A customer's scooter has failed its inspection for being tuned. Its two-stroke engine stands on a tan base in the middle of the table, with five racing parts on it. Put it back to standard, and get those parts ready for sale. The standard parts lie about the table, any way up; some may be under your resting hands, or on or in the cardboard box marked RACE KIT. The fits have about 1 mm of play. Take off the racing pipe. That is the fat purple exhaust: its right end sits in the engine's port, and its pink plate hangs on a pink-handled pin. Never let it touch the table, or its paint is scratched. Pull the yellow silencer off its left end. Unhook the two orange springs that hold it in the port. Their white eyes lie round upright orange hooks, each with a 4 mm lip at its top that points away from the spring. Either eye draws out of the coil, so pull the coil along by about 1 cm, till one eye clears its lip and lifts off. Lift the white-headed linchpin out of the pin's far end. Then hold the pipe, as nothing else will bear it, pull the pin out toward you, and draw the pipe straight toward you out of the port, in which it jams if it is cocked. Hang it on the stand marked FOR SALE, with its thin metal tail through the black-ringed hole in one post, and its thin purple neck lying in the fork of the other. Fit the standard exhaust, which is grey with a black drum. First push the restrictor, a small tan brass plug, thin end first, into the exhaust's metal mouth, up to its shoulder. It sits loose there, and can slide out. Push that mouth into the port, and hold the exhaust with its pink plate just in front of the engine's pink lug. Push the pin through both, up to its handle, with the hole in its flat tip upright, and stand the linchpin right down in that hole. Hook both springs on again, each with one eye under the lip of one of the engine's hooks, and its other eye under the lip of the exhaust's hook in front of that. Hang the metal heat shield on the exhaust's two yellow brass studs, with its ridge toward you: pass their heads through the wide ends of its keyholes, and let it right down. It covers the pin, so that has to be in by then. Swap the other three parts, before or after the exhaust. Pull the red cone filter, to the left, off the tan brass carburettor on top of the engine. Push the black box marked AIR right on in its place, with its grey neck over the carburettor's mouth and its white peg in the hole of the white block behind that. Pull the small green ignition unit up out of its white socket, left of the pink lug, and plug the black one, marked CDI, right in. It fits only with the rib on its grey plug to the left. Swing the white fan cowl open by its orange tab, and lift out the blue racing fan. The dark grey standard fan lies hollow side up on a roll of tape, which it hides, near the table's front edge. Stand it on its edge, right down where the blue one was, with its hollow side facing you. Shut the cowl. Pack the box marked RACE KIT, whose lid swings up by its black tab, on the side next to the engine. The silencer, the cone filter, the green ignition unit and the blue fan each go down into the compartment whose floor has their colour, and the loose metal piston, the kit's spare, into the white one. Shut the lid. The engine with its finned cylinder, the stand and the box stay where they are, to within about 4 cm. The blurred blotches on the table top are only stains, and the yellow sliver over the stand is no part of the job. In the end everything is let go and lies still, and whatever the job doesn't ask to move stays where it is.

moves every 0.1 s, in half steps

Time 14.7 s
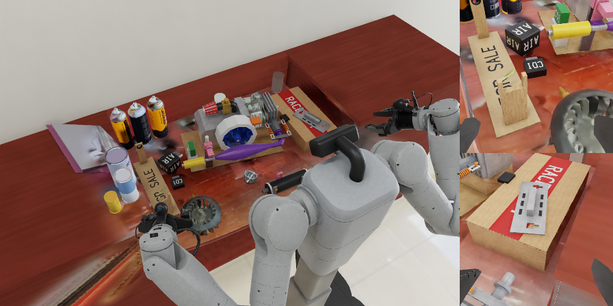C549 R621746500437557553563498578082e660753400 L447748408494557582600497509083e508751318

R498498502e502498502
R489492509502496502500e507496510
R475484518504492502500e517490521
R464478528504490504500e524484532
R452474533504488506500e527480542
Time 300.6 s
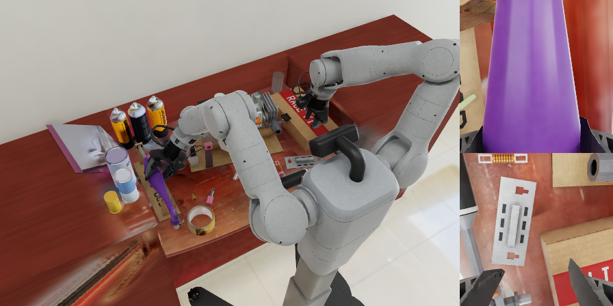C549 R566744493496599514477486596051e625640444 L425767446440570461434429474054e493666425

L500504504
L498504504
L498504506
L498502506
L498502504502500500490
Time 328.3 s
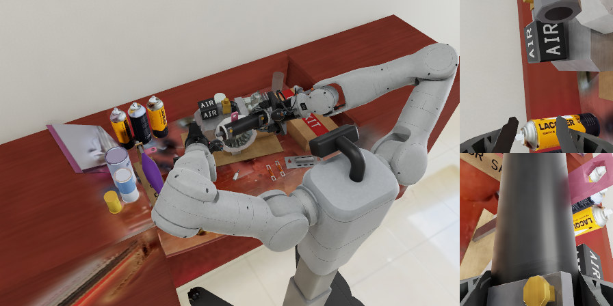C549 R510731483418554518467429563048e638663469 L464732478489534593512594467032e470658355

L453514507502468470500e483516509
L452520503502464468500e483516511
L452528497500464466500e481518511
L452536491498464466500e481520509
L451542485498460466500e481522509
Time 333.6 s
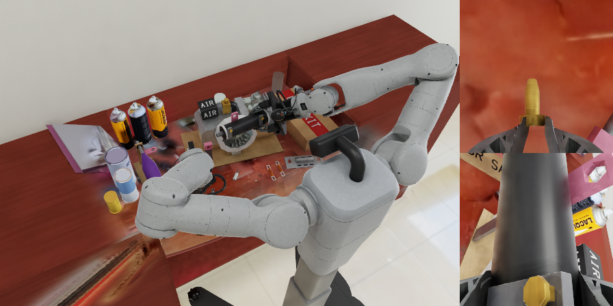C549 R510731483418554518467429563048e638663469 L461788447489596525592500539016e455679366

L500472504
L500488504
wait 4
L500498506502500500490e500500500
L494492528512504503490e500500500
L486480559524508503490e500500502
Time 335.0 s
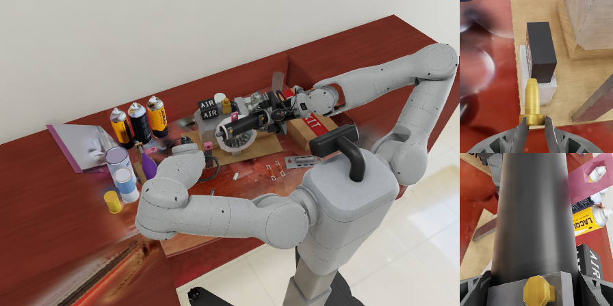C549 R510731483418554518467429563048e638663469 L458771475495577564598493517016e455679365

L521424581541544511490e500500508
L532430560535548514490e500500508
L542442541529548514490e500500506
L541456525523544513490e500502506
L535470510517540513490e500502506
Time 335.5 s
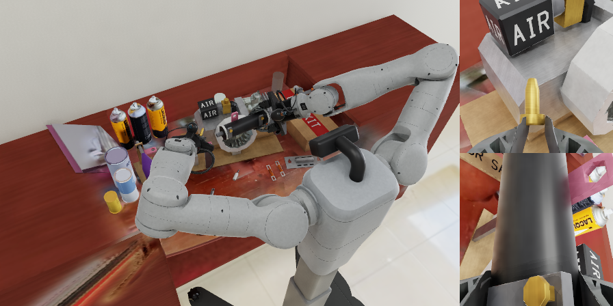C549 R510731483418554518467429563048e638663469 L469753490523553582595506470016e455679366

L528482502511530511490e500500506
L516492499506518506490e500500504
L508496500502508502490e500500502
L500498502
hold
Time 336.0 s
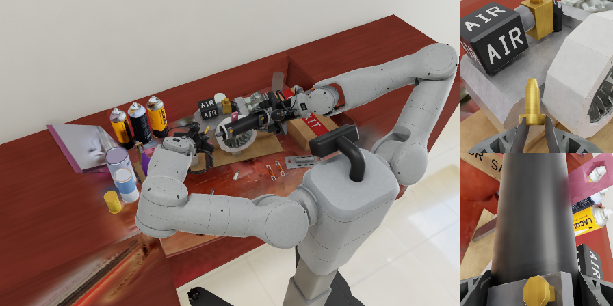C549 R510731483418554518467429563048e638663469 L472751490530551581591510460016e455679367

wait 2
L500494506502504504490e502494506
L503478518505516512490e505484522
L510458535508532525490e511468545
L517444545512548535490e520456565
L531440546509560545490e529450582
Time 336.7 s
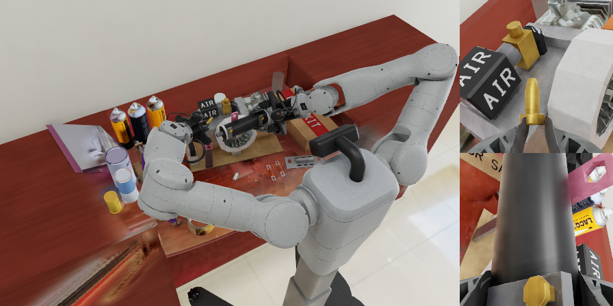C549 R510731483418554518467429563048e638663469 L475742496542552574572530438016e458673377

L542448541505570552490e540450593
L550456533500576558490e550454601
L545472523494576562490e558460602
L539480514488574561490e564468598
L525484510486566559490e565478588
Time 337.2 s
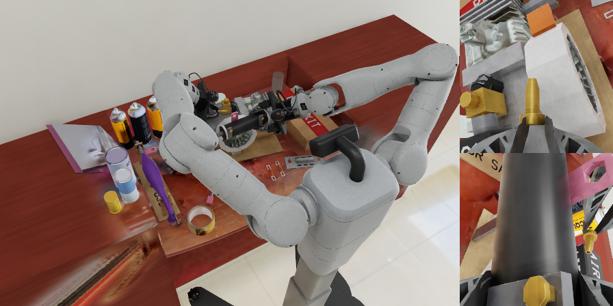C549 R510731483418554518467429563048e638663469 L485734500547580538497545411016e470663399

L515488509489554551490e560484572
L505490508492538540490e547492553
L502494506494522526490e530496532
L504496506497510510490e513500515
L502500502
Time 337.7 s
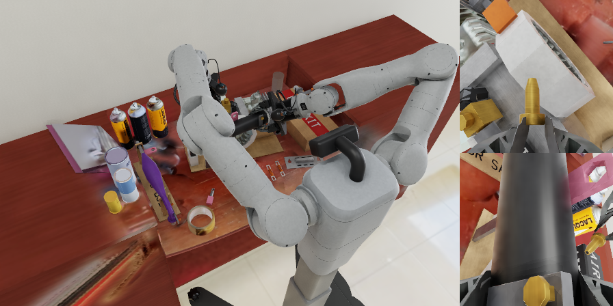C549 R510731483418554518467429563048e638663469 L485732501533591523465535413016e479661410

hold
hold
hold
R494506498504496498490e490496503
R481522489514488495490e467492510
R462546472527474492490e437490520
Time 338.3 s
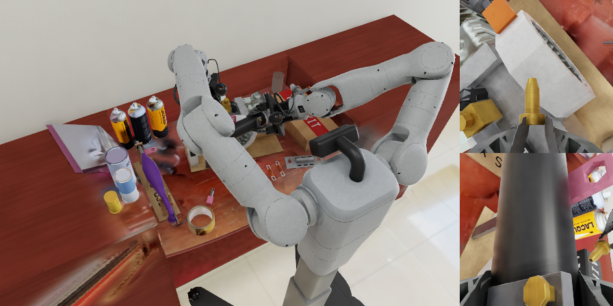C549 R507733481418555518462425554048e632662470 L485732501533591523465535413016e479662410

R445568446535460488490e408492528
R437584418535450488490e388500531
R435590388533440492490e380512529
R444590366526438496490e382522523
R458580363518442499490e393528515
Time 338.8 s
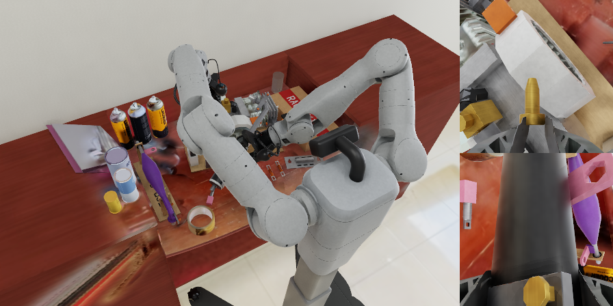C549 R493754456418557494442418505048e607664476 L485732501533591523465535413016e479662410

R473562380512452501490e417528509
R487538423506470500490e450520505
R496514468502490500490e480508501
R498500494
R498498500
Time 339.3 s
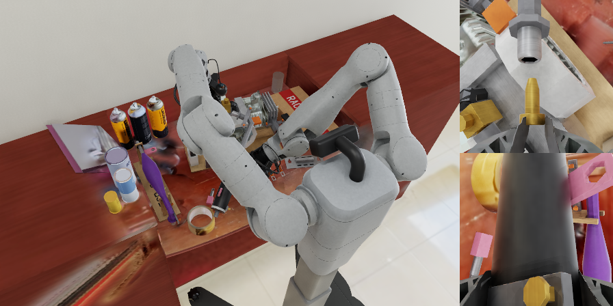C549 R490761443420558482443418492048e596667477 L485732501533591523465535413016e479661410

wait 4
L502500500
L504500498
L506498498502498502490
L506498498
L504498496
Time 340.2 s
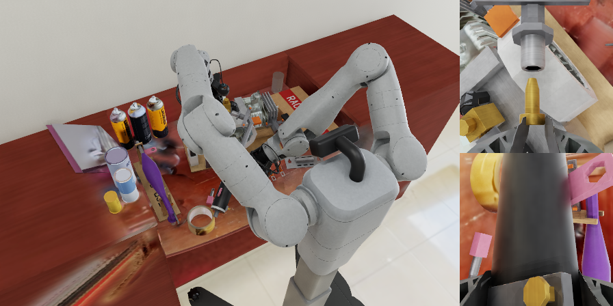C549 R490760443420558482443418492048e596667477 L487732501533591524465535413016e480660409

L502498498
L500498498502500500490
L500500498
L502500496
L502500496
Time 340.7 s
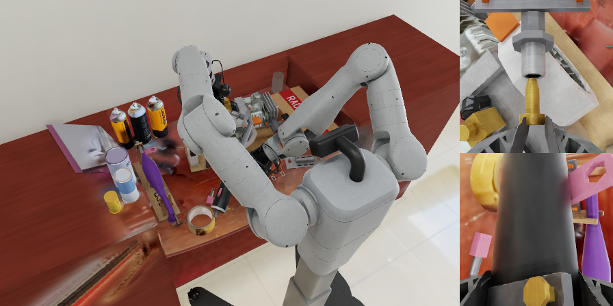C549 R490760443420558482443418492048e596667477 L489732501533591524464536414016e480660408

L502500498
L500502498
L500502498
L502500496
L502500496
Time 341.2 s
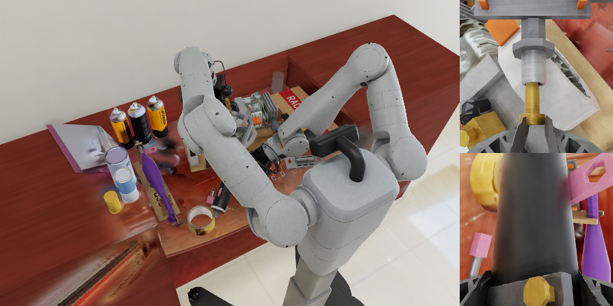C549 R490760443420558482443418492048e596667477 L490732500533591524464536414016e480659408

L502500498
L502500498
L502500498
L502500498
L504500498
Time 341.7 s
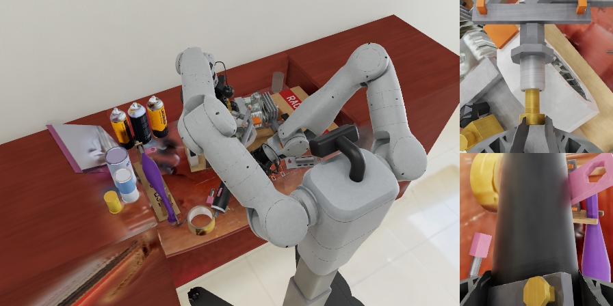C549 R490760443420558482443418492048e596667477 L491733500533591524464535414016e480659407

L504500498
L504500498
L504500498
L504500498
L502500498
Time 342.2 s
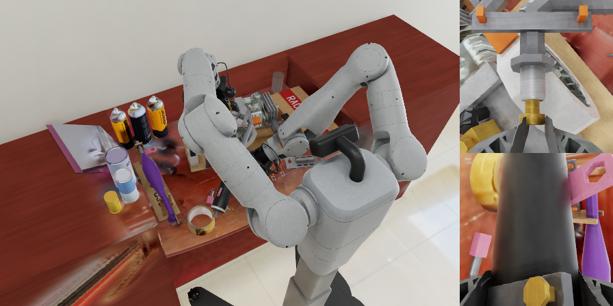C549 R490760443420558482443418492048e596667477 L492733499533591524464536414016e480658407

L502500498
L504500498
L504500498
L504500498
L502500498
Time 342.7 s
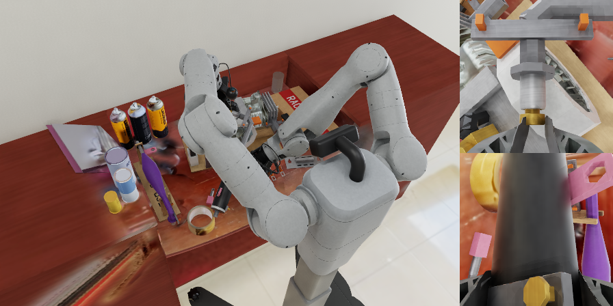C549 R490760443420558482443418492048e596667477 L494734499533591524464536414016e481658407

L502498498
L502498498
L502500498
L502500498
L502500498
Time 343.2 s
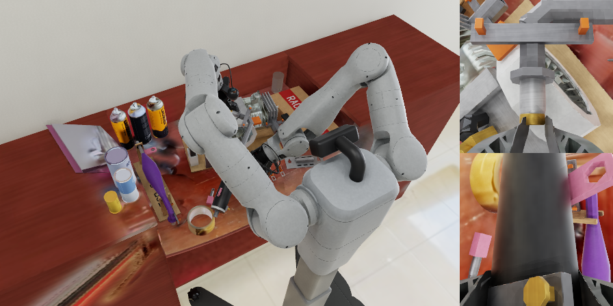C549 R490760443420558482443418492048e596667477 L494734499532591524465536414016e481657406

hold
hold
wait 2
L500500498500500500514
L500500500500500500514
L500500500500500500511
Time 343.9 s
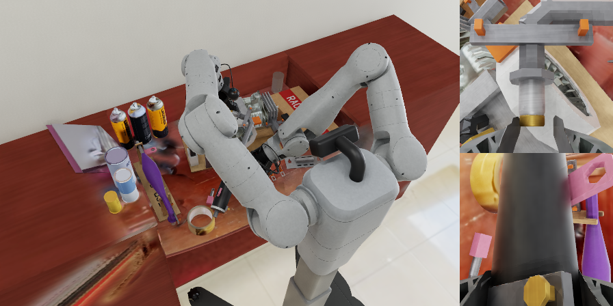C549 R490760443420558482443418492048e596667477 L495734498533591524465536414028e481657406

hold
hold
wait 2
L490474493
L483450489
L484440495
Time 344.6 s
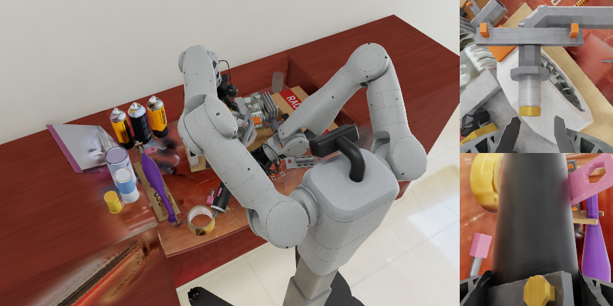C549 R490760443420558482443418492048e596667477 L493728497533592524465535413029e481656404

L490448499
L496470500
L498488502
hold
hold
L483500487500498504500e497494488
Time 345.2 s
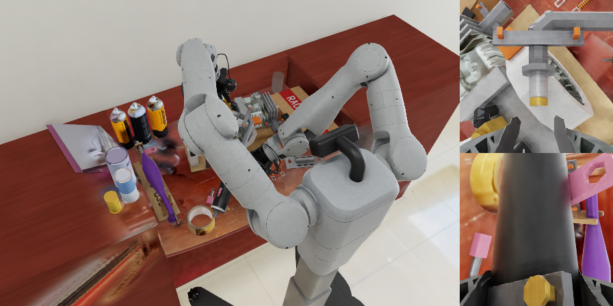C549 R490760443420558482443418492048e596667477 L492723496532592524464535413029e481654401

L441500454497494514500e491482457
L392502407497488522500e483472417
L364504365496486526500e480470378
L368512335494488526500e477478356
L401524327495492520500e479494348
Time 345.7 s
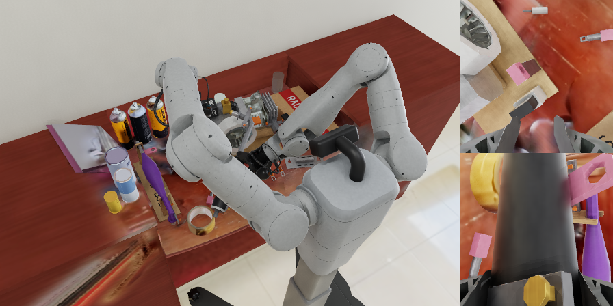C549 R490760443420558482443418492048e596667477 L464727466511597521466523409029e477650379

L442538342497498510500e483512355
L476546370500504504500e486526373
L502542406502508502500e488530403
L513526447502506500500e494524439
L509508481e498510474
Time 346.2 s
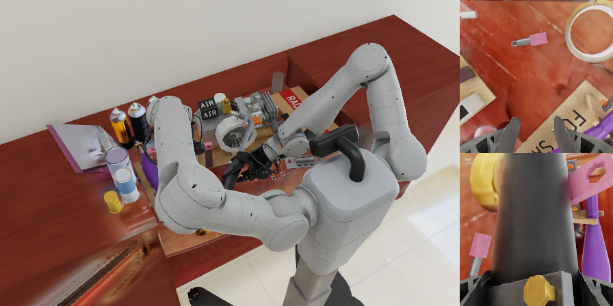C549 R490760443420558482443418492048e596667477 L460737441507598519462521410029e474654354

hold
hold
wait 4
R498500500498502502490e500502502
R494498502490514503490e496506502
R490500507482528503490e490510503
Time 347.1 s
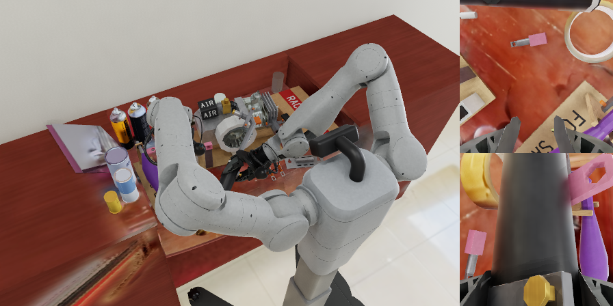C549 R489760444418555486444417500048e595668477 L460737441507598520462521410029e474655354

R491506511480534503490e486514505
R497512518480538501490e484516505
R507522522482540497490e484518505
R515524521486536495490e484516505
R517524513490528495490e486514503
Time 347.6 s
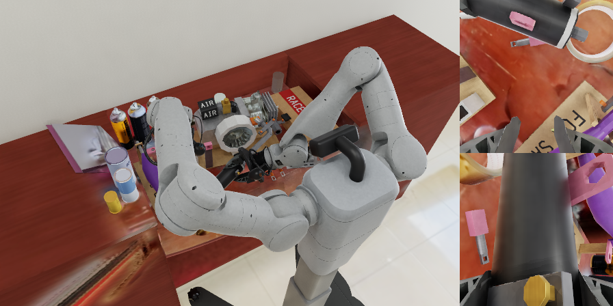C549 R490764451417556507449420531048e592671479 L460737441507598520462521410029e474655354

R514516507494518496490e490510503
R506508498498506498490e496506502
R500500494
R500500494
R500500496
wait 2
R500500496
R500500496
hold
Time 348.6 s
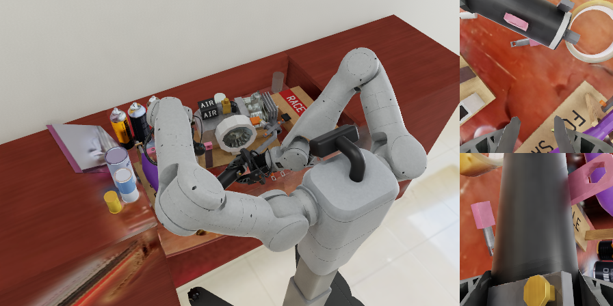C549 R491765452419557511449421535048e591672479 L460737441507598520462521410029e474655354

hold
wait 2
R498504506496504502490e496504502
R490514525486518505490e488510501
R489526553478536507490e478518503
R491536578475548508490e472524502
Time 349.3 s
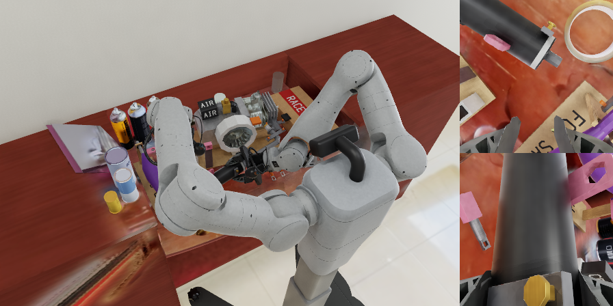C549 R489768459419555519461424552048e588675479 L460737441507598520462521410029e474655354

R498538590477552511490e472526502
R507536587483546509490e476522501
R510524559492530505490e484514499
R506512526498512502490e492506500
R502504506
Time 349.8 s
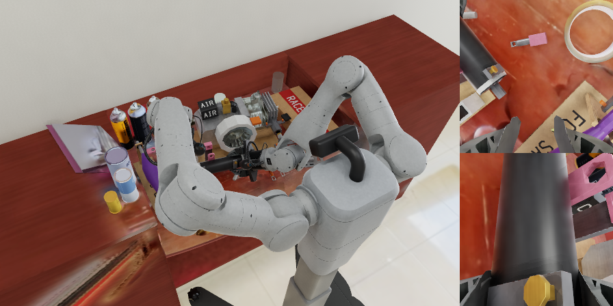C549 R490774473423553535482429568048e584678479 L460737441507598520462521410029e474655354

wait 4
R502500504
R504500504498498498490
R502498506
R499494510
R497496510
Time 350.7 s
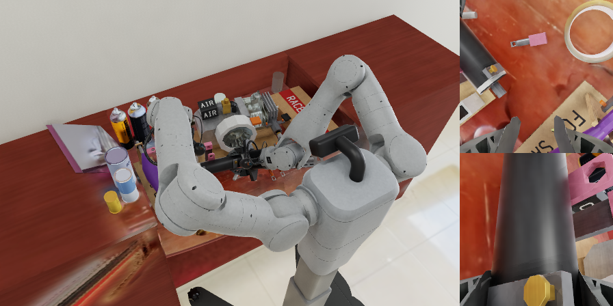C549 R490774473423554534481430568048e584678479 L460737441507598520462521410029e474655354

R497498510
R499498510
R499498510
R499498510
R497496510
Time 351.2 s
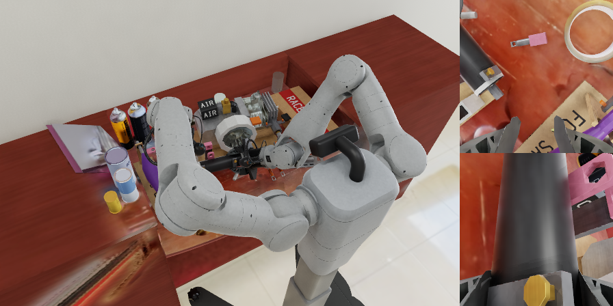C549 R490774475423554534481430568048e584678479 L460737441507598520462521410029e474655354

R499498510
R499496510
R499498510
R497496510
R497498510
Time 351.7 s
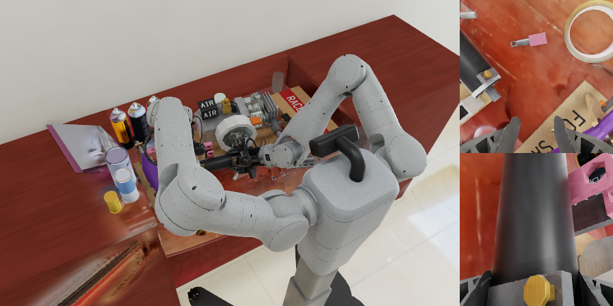C549 R489774476423554534481430568048e585677479 L460737441507598520462521410029e474655354

R499498510
R499498510
R499498510
R497496510
R499496510
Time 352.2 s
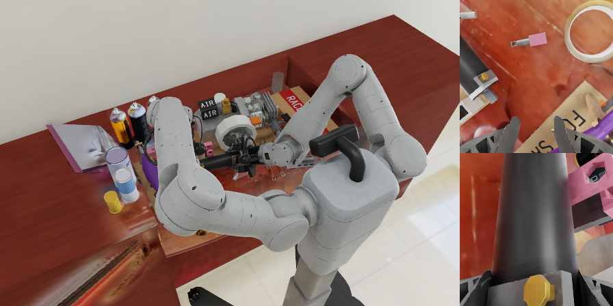C549 R489774478423554534481430568048e585677479 L460737441507598520462521410029e474655354

R499496510
R499498510
R498498508
R498498508
R500498508
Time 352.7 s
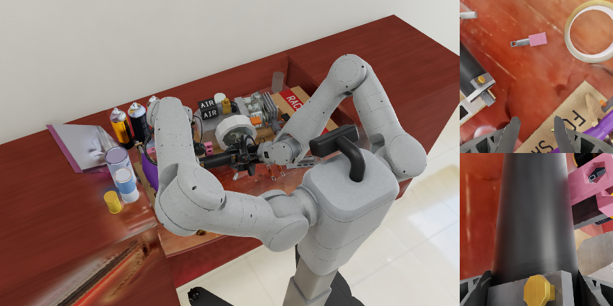C549 R488774479423554534481429568048e585677479 L460737441507598520462521410029e474655354

R500498508
R499498510
R497496510
R497496510
R499496510
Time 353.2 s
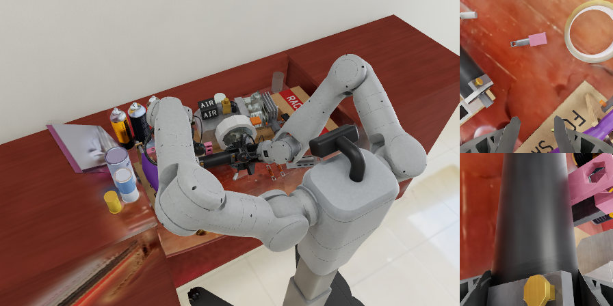C549 R488774480423554534481430568048e585677479 L460737441507598520462521410029e474655354

R499496510
R499496510
R497496510
R500498508
R500498508
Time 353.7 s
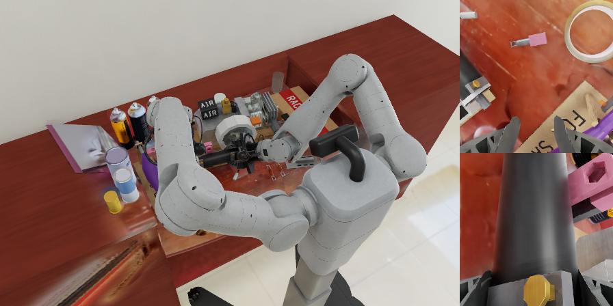C549 R488774482423554534481429568048e586677480 L460737441507598520462521410029e474655354

R500498508
R500498508
R500498506
R500498504
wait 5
L504502504502498496500e498502500
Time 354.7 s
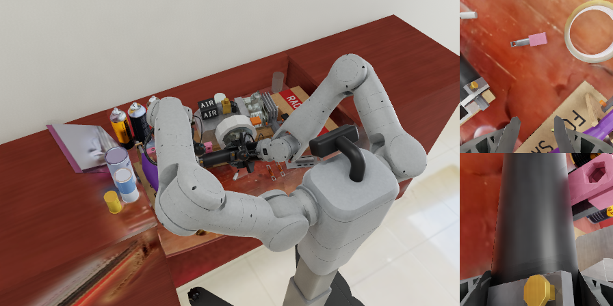C549 R488774482423554534481430568048e586677480 L460737441508598520462521410029e473655354

L519508511505494490500e498500504
L539514520505488482500e497498510
L554518529506482474500e497498516
L564522540508476468500e497496520
L567524546508468464500e499494524
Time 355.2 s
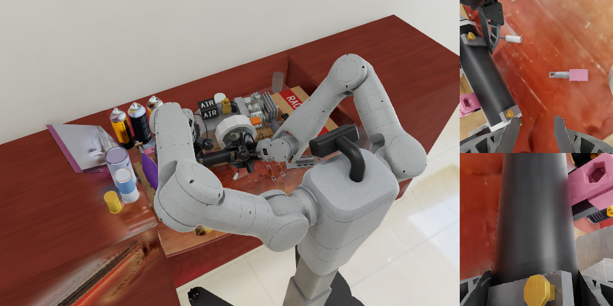C549 R488774482423554534481430568048e586677480 L473740450524592531484535408029e473655357

L565526546506462462500e498494526
L557528550504454462500e498496528
L543534549500448462500e496496532
L529544542496444466500e496498534
L512554533492440469500e496498536
